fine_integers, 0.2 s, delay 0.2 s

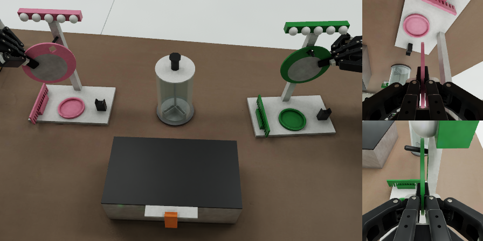R 668 -320 179, -13 90 -42, 99 14 -1, 6. L 579 418 189, 20 -49 -85, 91 41 -2, 6. Camera 36 4 733, 59 4 -81, 9 -100 1
66790,-32000,17903,-14000,-15972,-8800,589,57934,41845,18925,14312,22345,-4311,595

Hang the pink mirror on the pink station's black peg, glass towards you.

66660,-31995,17873,-14024,-15975,-8794,13,57996,42317,19592,14533,22455,-3800,0
